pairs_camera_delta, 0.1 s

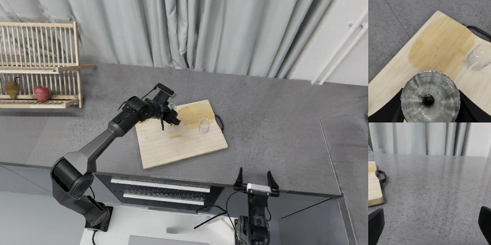R 272 192 841, 16 -77 62, 99 12 -10, 100. L -54 -42 870, 39 0 92, 77 54 -33, 44. Camera 883, 2 -53 -85

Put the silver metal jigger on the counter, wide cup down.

R: position x=-9 y=-12 z=-5 rotation rx=-3.7 ry=-9.8 rz=+4.8 | L: position x=+2 y=-7 z=-13 rotation rx=-4.9 ry=+3.7 rz=-7.3 grip=-6
